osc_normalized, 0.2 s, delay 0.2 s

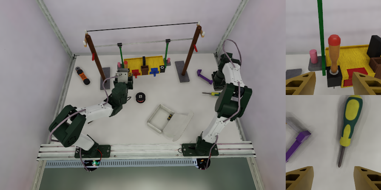R 372 -447 111, 13 -17 -98, -99 1 -14, 45. L 389 114 217, 99 -5 -9, -5 -100 0, 43. Camera -172 10 950, 50 0 -87, -1 -100 -1

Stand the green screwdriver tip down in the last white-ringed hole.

[0.030, -0.020, -0.052, -0.006, -0.017, -0.011, 0.02, 0.005, 0.001, 0.007, 0.002, -0.007, 0.001, 0.05]
